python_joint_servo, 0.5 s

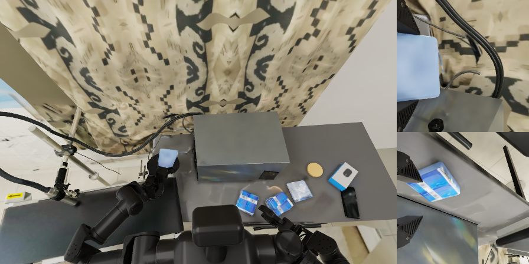R joints 101 -36 -46 -139 59 -24 -7, 170 -279 118, 65 49 -59, 47 35 81, 55. L joints 6 66 -10 -137 74 27 34, 482 195 194, 84 -25 -48, -28 -96 2, 99. Camera 6 36 1298, 49 -1 -87, -7 -100 -2
right.servo_j([1.756, -0.625, -0.800, -2.425, 1.025, -0.427, -0.128])
right.gripper.move(0.055)
left.servo_j([0.107, 1.147, -0.167, -2.387, 1.291, 0.471, 0.589])
left.gripper.move(0.099)

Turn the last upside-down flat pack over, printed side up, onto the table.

right.gripper.move(0.056)
left.servo_j([0.582, 1.192, 0.198, -2.458, 0.835, 0.308, 0.092])
left.gripper.move(0.085)
